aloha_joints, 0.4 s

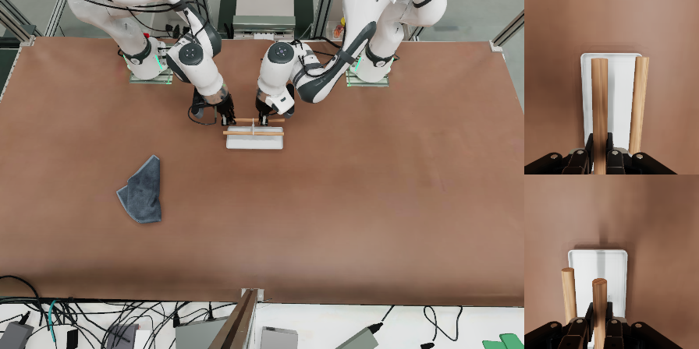R joints 13 10 36 -135 3 154 136, 346 -91 137, 1 20 -98, -100 1 0, 15. L joints -19 21 -35 -121 11 146 -151, 347 19 140, 2 -15 -99, 100 -1 2, 15. Camera 870 38 1043, -32 -1 -95, -1 100 -1
[-0.327, 0.360, -0.611, -2.113, 0.192, 2.554, -2.630, 0.17, 0.234, 0.180, 0.633, -2.363, 0.058, 2.692, 2.380, 0.17]

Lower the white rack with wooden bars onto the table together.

[-0.337, 0.376, -0.594, -2.129, 0.182, 2.569, -2.619, 0.00, 0.261, 0.225, 0.612, -2.357, 0.018, 2.722, 2.412, 0.00]
